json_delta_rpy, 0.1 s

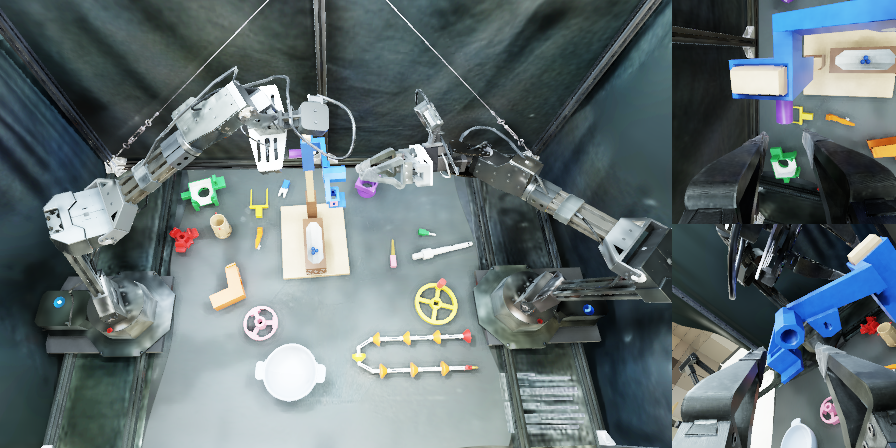R 163 -75 390, -6 100 0, 71 4 -70, 36. L 244 81 353, 30 -20 -93, -95 -6 -29, 26. Camera -251 -6 1043, 43 -2 -90, -2 -100 2

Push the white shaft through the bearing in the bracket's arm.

{"right": {"position": {"x": -1.1, "y": -4.6, "z": -7.8}, "rotation": {"roll": -2.4, "pitch": -1.4, "yaw": 1.3}, "grip": 0.58}}
